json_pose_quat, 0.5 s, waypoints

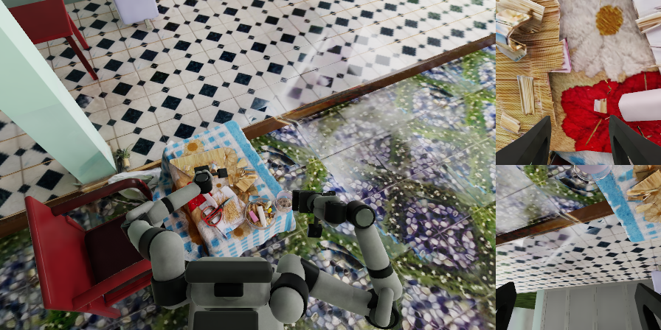R 278 -255 396, 58 -2 -82, 3 100 -1, 89. L 503 151 74, 29 7 -95, -93 -22 -30, 43. Camera -99 -23 1267, 50 -2 -87, -1 -100 2
{"right": {"position": [0.278, -0.255, 0.396], "rotation": [0.304, 0.014, 0.953, -0.008], "gripper": 0.089}, "left": {"position": [0.503, 0.151, 0.074], "rotation": [0.118, -0.774, 0.614, -0.094], "gripper": 0.043}}

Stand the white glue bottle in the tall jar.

{"left": {"position": [0.460, 0.129, 0.082], "rotation": [0.173, -0.542, 0.822, 0.011], "gripper": 0.044}}
